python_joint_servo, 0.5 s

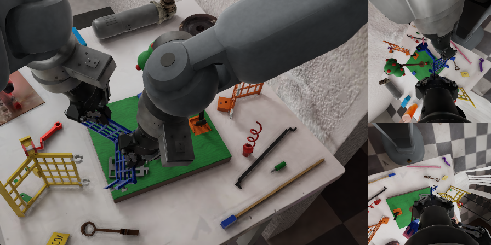R joints 46 82 -89 103 13 -7 -48, 407 99 201, 17 23 -96, 16 95 26, 5. L joints 131 46 -86 -98 -24 -2 60, 487 116 250, 7 -28 -96, -66 70 -26, 5. Camera 66 184 845, 51 -28 -81, -38 -92 8
right.servo_j([0.807, 1.429, -1.548, 1.799, 0.230, -0.123, -0.842])
right.gripper.move(0.005)
left.servo_j([2.279, 0.799, -1.507, -1.713, -0.423, -0.031, 1.054])
left.gripper.move(0.005)

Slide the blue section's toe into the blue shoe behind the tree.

right.gripper.move(0.017)
left.servo_j([2.279, 0.801, -1.507, -1.717, -0.425, -0.027, 1.054])
left.gripper.move(0.000)
